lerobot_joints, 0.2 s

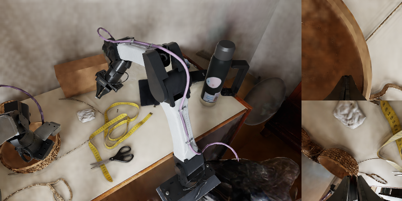R joints 4 117 98 -59 -37 62, 426 -92 157, 12 62 -78, -77 -43 -46, 9. L joints -9 100 64 -43 3 41, 336 165 73, 17 -8 -98, -76 -65 -8, 0. Camera -137 16 712, 57 -36 -74, -52 -85 1
{"right_j1.pos": 4.1, "right_j2.pos": 117.1, "right_j3.pos": 98.0, "right_j4.pos": -59.1, "right_j5.pos": -37.3, "right_j6.pos": 61.7, "right_grip.pos": 10, "left_j1.pos": -8.7, "left_j2.pos": 100.4, "left_j3.pos": 63.5, "left_j4.pos": -43.1, "left_j5.pos": 2.9, "left_j6.pos": 40.9, "left_grip.pos": 0}

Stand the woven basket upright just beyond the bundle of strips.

{"right_j1.pos": 6.3, "right_j2.pos": 113.6, "right_j3.pos": 90.2, "right_j4.pos": -48.9, "right_j5.pos": -45.9, "right_j6.pos": 79.3, "right_grip.pos": 0, "left_j1.pos": -8.4, "left_j2.pos": 100.1, "left_j3.pos": 61.8, "left_j4.pos": -40.9, "left_j5.pos": 2.8, "left_j6.pos": 41.1, "left_grip.pos": 0}
